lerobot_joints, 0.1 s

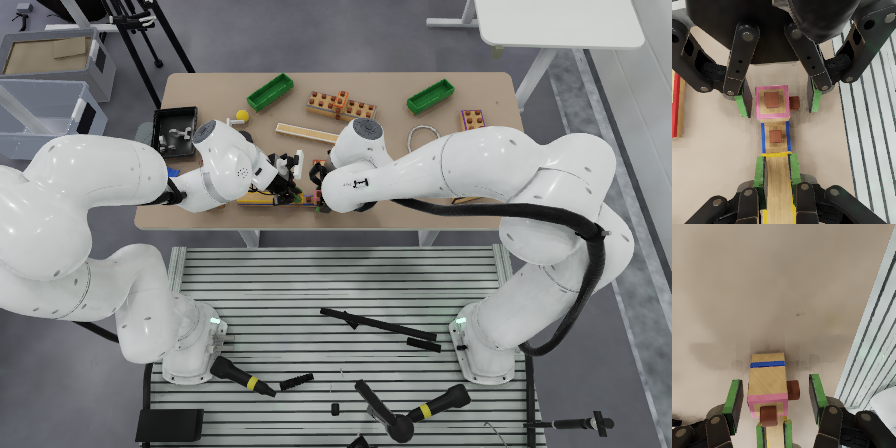R joints 33 7 19 -135 25 155 122, 339 52 34, 0 34 -94, -100 1 1, 58. L joints -71 -15 37 -157 -41 156 94, 346 119 47, -1 -51 -86, -100 1 1, 19. Camera -192 -1 1043, 41 1 -91, 0 -100 -1
{"right_j1.pos": 32.7, "right_j2.pos": 6.7, "right_j3.pos": 19.3, "right_j4.pos": -135.3, "right_j5.pos": 25.1, "right_j6.pos": 155.1, "right_j7.pos": 122.2, "right_grip.pos": 71, "left_j1.pos": -70.8, "left_j2.pos": -15.2, "left_j3.pos": 37.2, "left_j4.pos": -156.7, "left_j5.pos": -40.8, "left_j6.pos": 156.0, "left_j7.pos": 94.0, "left_grip.pos": 24}

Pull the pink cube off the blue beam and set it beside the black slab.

{"right_j1.pos": 32.7, "right_j2.pos": 6.9, "right_j3.pos": 19.3, "right_j4.pos": -135.1, "right_j5.pos": 25.0, "right_j6.pos": 155.1, "right_j7.pos": 122.2, "right_grip.pos": 20, "left_j1.pos": -71.6, "left_j2.pos": -13.9, "left_j3.pos": 37.6, "left_j4.pos": -156.5, "left_j5.pos": -42.0, "left_j6.pos": 156.6, "left_j7.pos": 94.9, "left_grip.pos": 24}
